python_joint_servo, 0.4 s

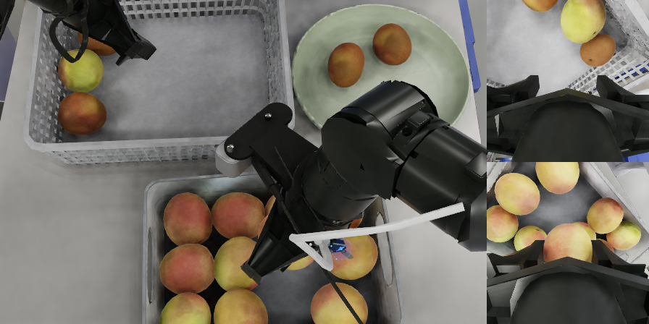R joints 40 96 -79 10 67 -8, 244 -31 116, 4 23 -97, -73 67 13, 51. L joints -9 127 -118 -15 63 42, 524 165 93, 34 -28 -90, 73 68 6, 80. Camera 3 1 726, 47 2 -88, 1 -100 -2
right.servo_j([0.706, 1.683, -1.375, 0.171, 1.164, -0.134])
right.gripper.move(0.051)
left.servo_j([-0.159, 2.221, -2.057, -0.254, 1.100, 0.741])
left.gripper.move(0.080)

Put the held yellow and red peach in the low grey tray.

right.servo_j([0.759, 1.685, -1.364, 0.055, 1.171, -0.113])
right.gripper.move(0.047)
left.servo_j([-0.187, 2.285, -2.191, -0.065, 1.114, 0.621])
left.gripper.move(0.081)
